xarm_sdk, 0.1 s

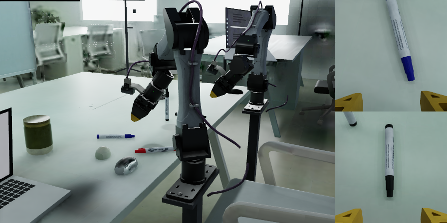R 130 -163 113, 70 7 -71, 10 -99 1, 41. L 296 184 93, 55 17 -82, 27 -96 -2, 41. Camera -296 1189 468, 41 -87 -29, -91 -42 0
right.set_servo_cartesian([129.9, -162.6, 112.6, 179.3, -44.9, 6.3])
right.set_gripper_position(373)
left.set_servo_cartesian([295.6, 183.6, 92.8, -178.6, -35.1, 14.8])
left.set_gripper_position(371)

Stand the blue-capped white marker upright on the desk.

right.set_servo_cartesian([130.1, -159.8, 115.2, 180.3, -45.2, 5.7])
right.set_gripper_position(362)
left.set_servo_cartesian([307.3, 174.2, 96.8, -178.5, -38.3, 16.7])
left.set_gripper_position(365)
